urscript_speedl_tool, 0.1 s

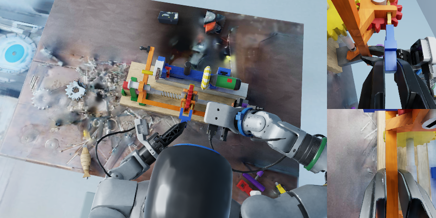R 125 762 231, -55 76 35, 22 -27 94, 12. L 49 738 200, 76 -22 61, -8 -96 -26, 12. Camera 859, 0 95 31, 100 0 0

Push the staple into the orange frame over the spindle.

speedl(in_tool([0.000, 0.000, 0.000, 0.00, 0.00, 0.00]), a=5) # right
rq_move(255) # right
speedl(in_tool([0.011, 0.000, 0.015, 0.00, 0.00, 0.00]), a=5) # left
rq_move(255) # left
